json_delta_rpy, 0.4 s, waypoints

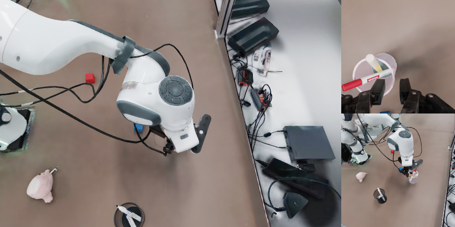R 679 -140 127, 1 5 -100, -42 -91 -5, 24. Camera 648 -402 863, 3 45 -89, 100 -7 0

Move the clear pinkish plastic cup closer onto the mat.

{"arm": {"position": {"x": 1.9, "y": 0.8, "z": -34.9}, "rotation": {"roll": -0.2, "pitch": -0.8, "yaw": 0.0}}}
